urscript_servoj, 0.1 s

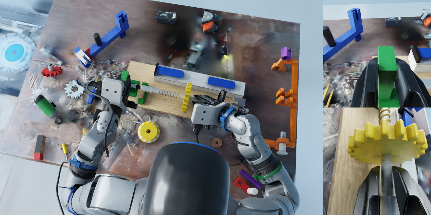R joints -28 -30 29 -23 -18 23 46, 296 -3 64, 46 71 -53, 78 -4 62, 15. L joints 3 38 16 -46 -50 49 20, 305 199 112, 97 -4 -25, -4 -100 0, 16. Camera -1 41 859, 31 6 -95, 19 -98 0
servoj([-0.4936, -0.5203, 0.5128, -0.3934, -0.3127, 0.4011, 0.8091]) # right
rq_move(210) # right
servoj([0.0539, 0.6579, 0.2716, -0.7983, -0.8753, 0.8553, 0.3477]) # left
rq_move(205) # left

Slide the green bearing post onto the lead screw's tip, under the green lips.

rq_move(255) # right
servoj([0.0726, 0.6494, 0.2465, -0.7837, -0.8320, 0.8142, 0.3247]) # left
rq_move(253) # left
